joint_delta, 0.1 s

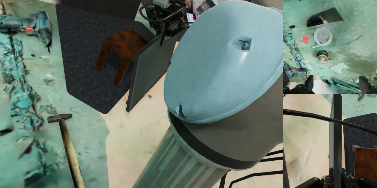R joints 73 -79 86 -91 -99 31, 547 -381 255, -14 -12 -98, 73 66 -19, 15. L joints 71 -126 111 -104 -83 -17, 378 353 422, 49 -3 -87, 1 100 -3, 88. Camera 1 5 708, 54 -42 -73, -25 -91 34

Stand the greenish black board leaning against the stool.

R514521478516478517485
